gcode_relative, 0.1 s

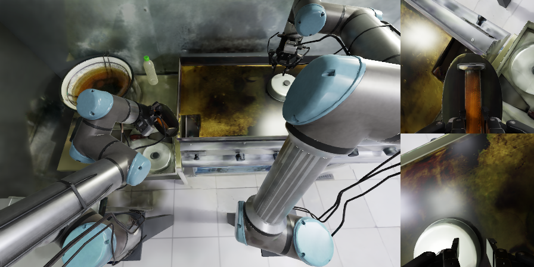R 662 -378 317, -18 -4 -98, 38 92 -11, 41. L 436 168 298, 35 -30 -89, -52 73 -44, 22. Camera 89 2 922, 40 -1 -91, -2 -100 0

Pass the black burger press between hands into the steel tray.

T1 G91 G1 X2.1 Y-11.1 Z-9.9 A0.9 B-1.8 C4.1 S40.5
T2 G91 G1 X-9.0 Y22.4 Z-12.8 A2.5 B1.8 C-3.1 S0.2
